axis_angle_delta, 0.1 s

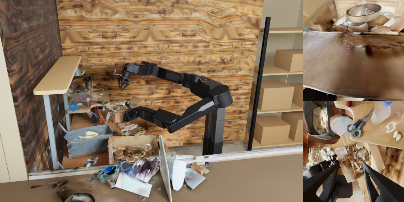R 640 -323 268, 42 -1 -91, -4 -100 0, 61. L 624 -259 38, 31 -73 -61, -92 -39 0, 49. Base. Camera 1172 1535 864, -36 -87 -34, -92 39 0

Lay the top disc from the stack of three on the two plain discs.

right position: 0.0 0.0 0.0; rotation: -0.40 0.84 -0.36 0.1; gripper: 6.2
left position: -0.2 0.0 -0.3; rotation: 0.45 0.87 -0.21 0.2; gripper: 0.6
base: 0.0 0.0 0.0
